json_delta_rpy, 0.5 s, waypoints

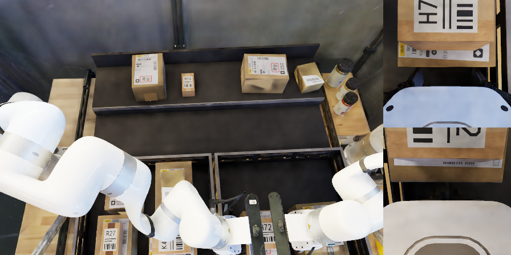R -245 -217 85, 0 19 -98, 100 1 0, 0. L -247 -78 69, 1 -45 -90, -100 0 0, 82. Camera -321 50 988, 43 0 -90, -4 -100 -2

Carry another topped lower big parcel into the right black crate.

{"right": {"position": {"x": -0.8, "y": 3.5, "z": 0.0}, "rotation": {"roll": 0.4, "pitch": 0.3, "yaw": -0.2}}, "left": {"position": {"x": 1.0, "y": -5.1, "z": 4.1}, "rotation": {"roll": -0.7, "pitch": 0.6, "yaw": 0.4}, "grip": 0.87}}
